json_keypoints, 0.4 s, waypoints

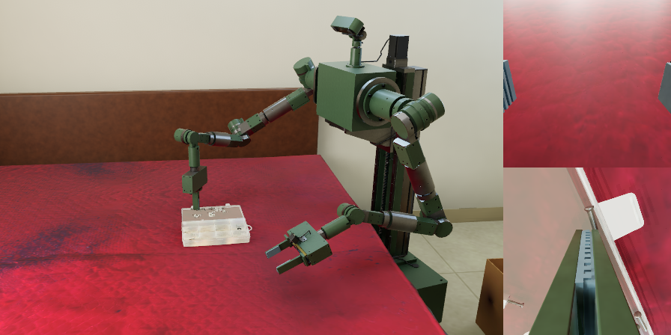R 554 -228 19, 2 8 -100, -59 -80 -7, 0. L 464 391 91, 93 -1 -38, -1 -100 1, 86. Camera 983 1618 874, -32 -88 -34, -94 34 0
{"right": {"points": [552.0, -237.3, 138.9, 560.0, -219.8, 20.0, 548.1, -235.8, 18.6]}, "left": {"points": [352.3, 392.4, 136.5, 463.2, 338.2, 91.9, 463.9, 444.2, 91.1]}}

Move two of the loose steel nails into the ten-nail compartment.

{"right": {"points": [560.7, -220.4, 141.0, 568.5, -203.1, 22.1, 556.6, -219.1, 20.6]}, "left": {"points": [353.3, 394.2, 139.0, 464.2, 340.1, 94.4, 465.0, 446.1, 93.8]}}
